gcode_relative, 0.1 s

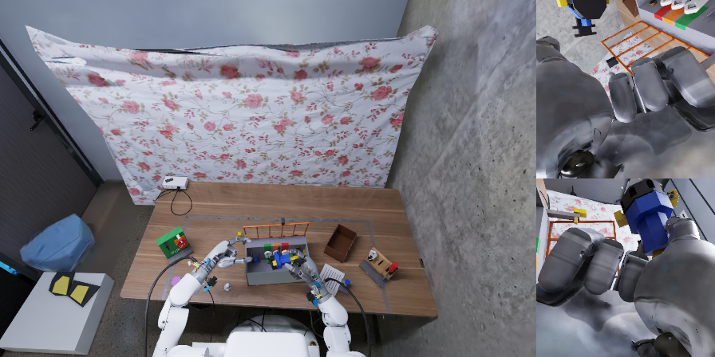R 373 -59 318, -1 91 41, -97 -11 22, 33, tips -53 -139 234, -51 -183 235, -22 -137 133, -3 -139 130, 16 -145 125. L 383 83 359, 0 -95 -33, 95 10 -30, 74, tips -85 122 221, -86 209 221, -35 144 124, -15 144 123, 4 153 118. Camera -81 -19 1332, 65 3 -76, 3 -100 -2

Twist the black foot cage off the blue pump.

T1 G91 G1 X1.2 Y1.8 Z2.4 A0.5 B-0.3 C0.3 S0.0
T2 G91 G1 X-2.5 Y-3.3 Z-3.7 A-0.6 B-0.1 C-0.2 S77.3
